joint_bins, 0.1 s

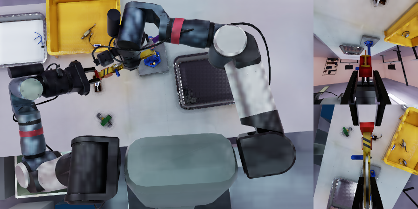R joints -113 -19 76 -67 -97 75 -126, 341 144 257, -7 20 -98, 93 36 1, 9. L joints -5 46 27 -113 97 85 -26, 295 264 241, 27 -73 -63, 94 33 1, 31. Camera 64 52 1138, 11 -1 -99, -8 -100 0

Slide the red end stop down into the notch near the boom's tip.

128 128 128 128 128 128 128 51 128 128 128 128 128 128 128 253
